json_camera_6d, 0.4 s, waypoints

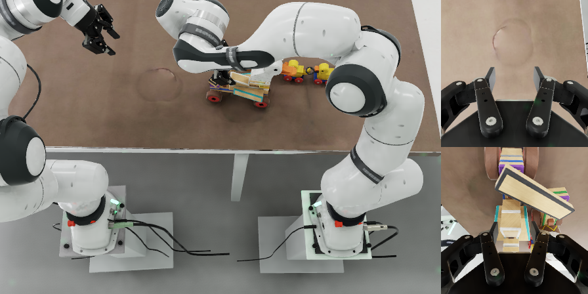R 39 -228 1201, 51 37 78, 11 -93 36, 55. L -317 -304 1124, 42 38 82, -13 92 -36, 57. Camera 1153, 0 -36 -93
{"right": {"position": [0.039, -0.228, 1.201], "rotation": [-0.854, 0.098, 0.511, 0.111, -0.925, 0.363], "gripper": 0.055}, "left": {"position": [-0.317, -0.304, 1.124], "rotation": [0.899, -0.043, -0.436, -0.130, 0.923, -0.361], "gripper": 0.057}}

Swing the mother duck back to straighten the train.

{"right": {"position": [0.037, -0.222, 1.202], "rotation": [-0.860, 0.073, 0.506, 0.136, -0.921, 0.365], "gripper": 0.056}, "left": {"position": [-0.317, -0.303, 1.124], "rotation": [0.893, -0.043, -0.448, -0.136, 0.923, -0.360], "gripper": 0.057}}
